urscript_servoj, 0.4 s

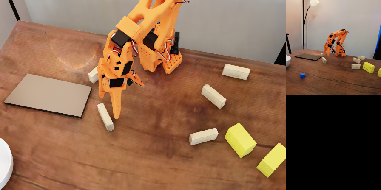R joints 32 -33 55 44 73, 157 -93 54, 32 -22 -92, -77 -62 -12, 70. Camera 529 74 700, -52 -11 -84, -21 98 0
servoj([0.5535, -0.5698, 0.9529, 0.7764, 1.2763])
rq_move(98)

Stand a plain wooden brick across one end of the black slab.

servoj([0.5629, -0.4353, 0.9658, 0.6391, 1.3133])
rq_move(97)
